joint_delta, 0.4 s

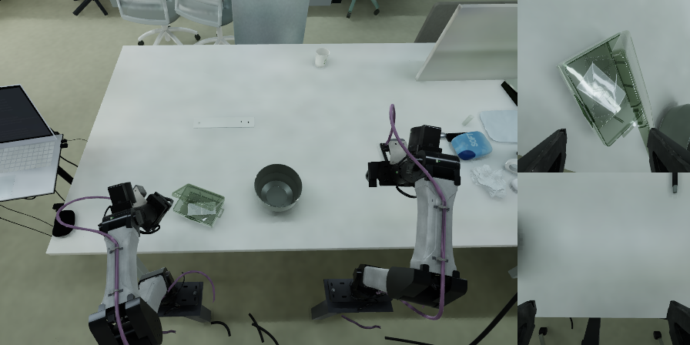R joints -13 75 90 -80 -6 -12, 272 -356 306, 44 1 -90, 0 -100 -1, 90. L joints 19 55 42 -47 25 -34, 244 319 169, 56 -25 -79, 54 -61 58, 53. Camera -136 24 1013, 52 -1 -86, -2 -100 0

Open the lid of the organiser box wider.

L474505352782543208497
